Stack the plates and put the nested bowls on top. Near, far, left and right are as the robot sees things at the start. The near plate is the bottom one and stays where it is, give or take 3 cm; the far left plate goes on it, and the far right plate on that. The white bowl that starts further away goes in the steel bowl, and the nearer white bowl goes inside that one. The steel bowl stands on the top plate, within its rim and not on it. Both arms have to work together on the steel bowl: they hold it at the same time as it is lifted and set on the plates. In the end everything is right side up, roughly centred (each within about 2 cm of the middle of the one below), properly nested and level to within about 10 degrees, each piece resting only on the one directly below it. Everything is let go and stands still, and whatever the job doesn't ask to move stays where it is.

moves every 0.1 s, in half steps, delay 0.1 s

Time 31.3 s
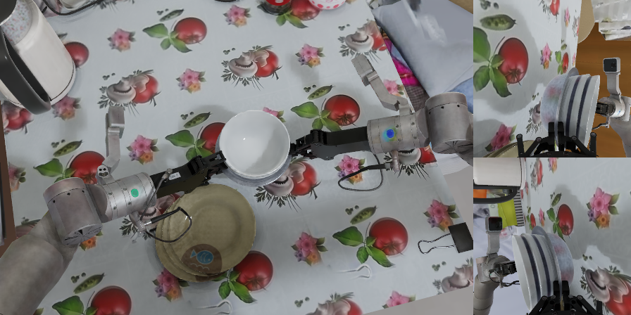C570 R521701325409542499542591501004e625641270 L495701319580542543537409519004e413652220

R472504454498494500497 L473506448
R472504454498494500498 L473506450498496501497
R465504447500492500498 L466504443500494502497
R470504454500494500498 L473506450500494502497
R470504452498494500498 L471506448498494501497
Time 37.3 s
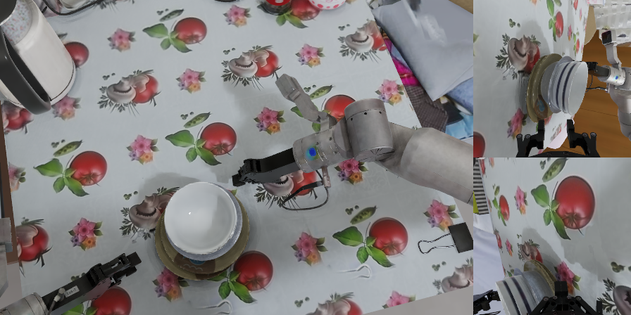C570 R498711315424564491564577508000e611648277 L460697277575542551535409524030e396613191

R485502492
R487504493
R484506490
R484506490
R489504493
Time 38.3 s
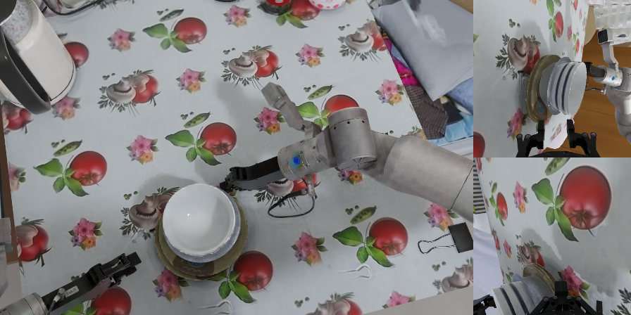C570 R493714312424565491564576508000e607651277 L460697277575542551535409524030e396613191

R491502494
R495500497
R496498499
R496498499
R496498499
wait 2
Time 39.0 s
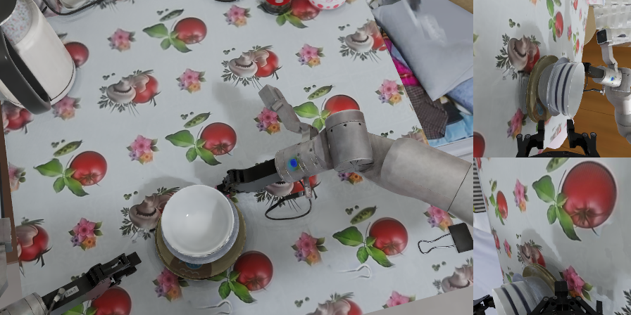C570 R492714312424564490564577508000e605652277 L460697277575542551535409524030e396613191

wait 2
R494502509501500496500
R488502516502500492500
R470498515502500490500
R456498512502500492500
R464494498
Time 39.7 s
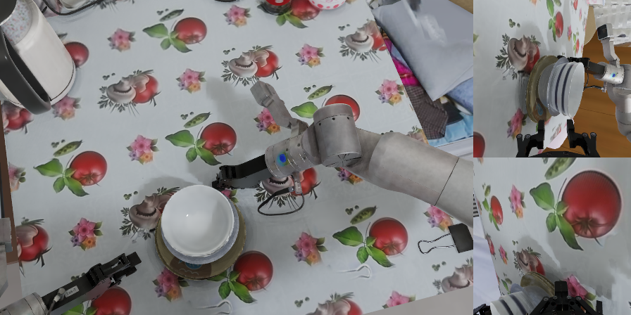C570 R488715314428569491568572508000e602652279 L460697277575542551535409524030e396613191

R482496490
R496500483
R498502475e505514481
R501502471e505516479
R499502469
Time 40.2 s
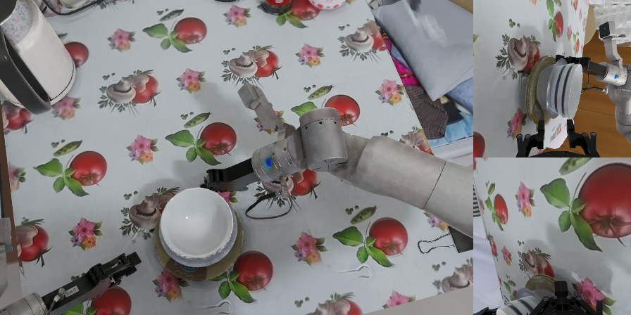C570 R484714311428569492569572509000e599654278 L460697277575542551535409524030e396613191

R500502475
R503504486
R510492500
R514480510
R515466508
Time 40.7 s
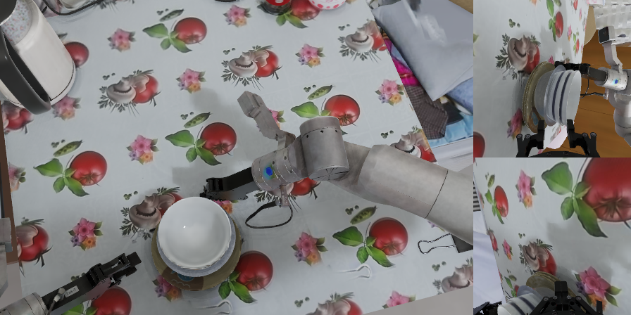C570 R485713308428569490569572508000e600655276 L460697277575542551535409524030e396613191

R516456504
R509472496
R504490493e502512484
R502500490e498516481
R497500487
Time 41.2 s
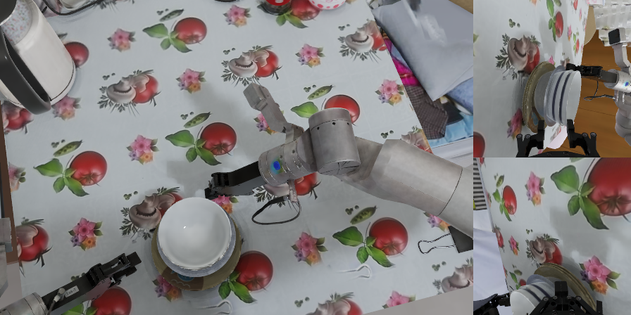C570 R487707307429569491569572509000e603654276 L460697277575542551535409524030e396613191

R497500487
R497502485
R498502489
R501502494
R501502494
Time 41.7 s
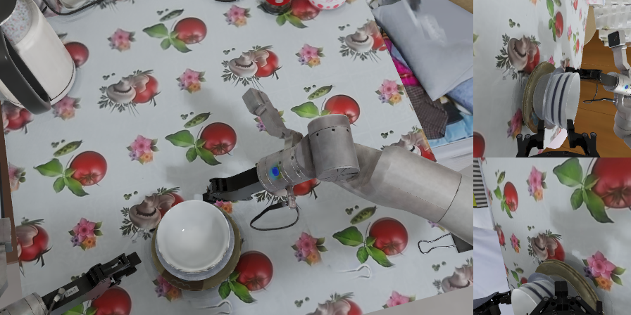C570 R486707305428569491569572509000e603655274 L460697277575542551535409524030e396613191

R501502494
R501502496
R503502497
R503502497
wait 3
R504498509
R510496519
R523488526502502499530
R528480529502502500530
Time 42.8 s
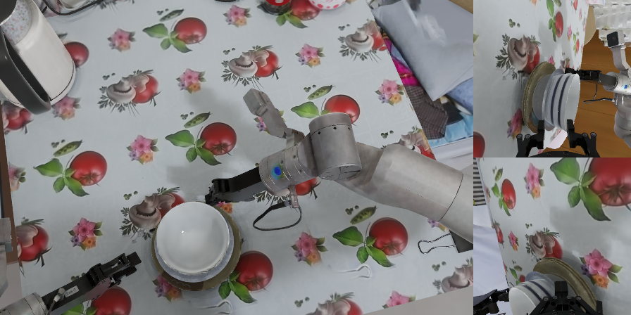C570 R488707306429570490569572509004e604655274 L460697277575542551535409524030e396613191

R527480525502502500523
R521482523502502500506e508502492
R511488515e500508490
R506490510
R508490508
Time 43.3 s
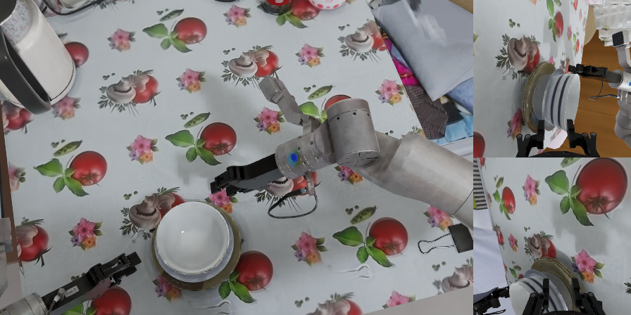C570 R493704309429570490569572509030e607654273 L460697277575542551535409524030e396613191

R509490512
R511492513
R510490511
R509488512e500506490
R507490512e498510489
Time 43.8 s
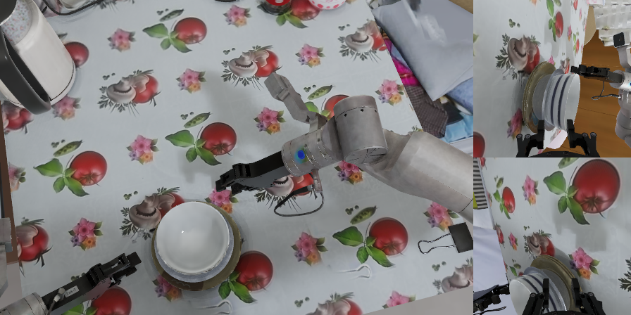C570 R496703310429570490569572509030e608653273 L460697277575542551535409524030e396613191

R501494506
R497496503
R497494503
R497494505
R497496505
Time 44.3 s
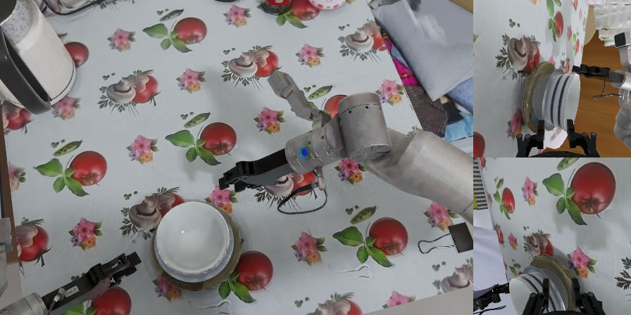C570 R497702311429570490569572509030e608654272 L460697277575542551535409524030e396613191

R497496503
R499496504
hold
hold
hold
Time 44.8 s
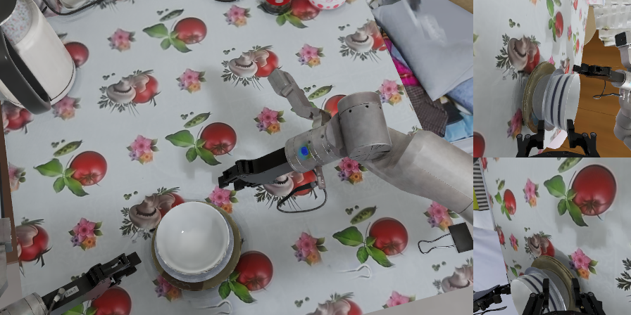C570 R497702311429570491569572509030e608654272 L460697277575542551535409524030e396613191

hold
hold
hold
hold
hold
